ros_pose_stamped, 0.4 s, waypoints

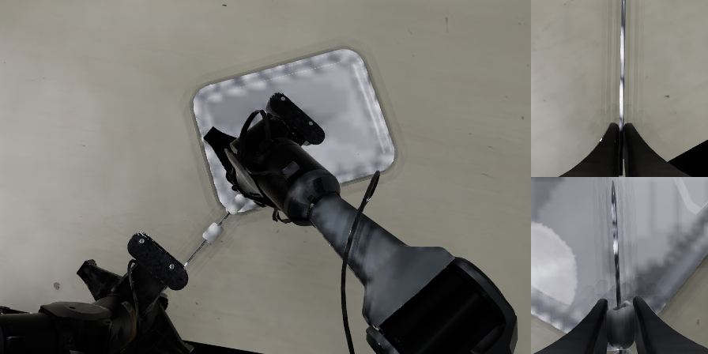R 267 18 40, 8 6 -99, -50 -86 -9, 16. L 93 119 43, 25 -14 -96, -50 -86 0, 1. Camera 70 -27 888, 24 4 -97, 16 -99 0
right_pose: {position: {x: 0.2665, y: 0.0176, z: 0.0395}, orientation: {x: -0.964, y: 0.260, z: -0.031, w: 0.040}}
right_gripper: {position: 0.0162}
left_pose: {position: {x: 0.0925, y: 0.1194, z: 0.0430}, orientation: {x: 0.955, y: -0.259, z: 0.140, w: 0.036}}
left_gripper: {position: 0.0015}

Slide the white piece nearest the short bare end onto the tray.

right_pose: {position: {x: 0.3073, y: -0.0055, z: 0.0427}, orientation: {x: -0.964, y: 0.260, z: -0.036, w: 0.041}}
right_gripper: {position: 0.0074}
left_pose: {position: {x: 0.0925, y: 0.1194, z: 0.0430}, orientation: {x: 0.955, y: -0.260, z: 0.140, w: 0.037}}
left_gripper: {position: 0.0000}
